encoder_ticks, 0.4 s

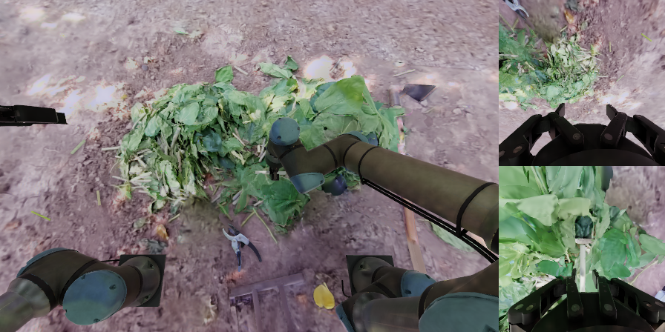R joints 116 -73 117 -135 -90 -63, 397 -66 287, 0 0 -100, -100 0 0, 37. L joints 72 -126 112 -104 -81 -19, 379 471 671, 48 2 -88, -7 100 -1, 88. Camera 141 23 1041, 34 0 -94, 0 -100 0
3371,1220,3378,513,1022,1330,37,2866,611,3325,866,1128,1831,88

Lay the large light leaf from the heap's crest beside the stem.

3347,1089,3353,667,1023,1305,76,2813,675,3315,889,1167,1548,88
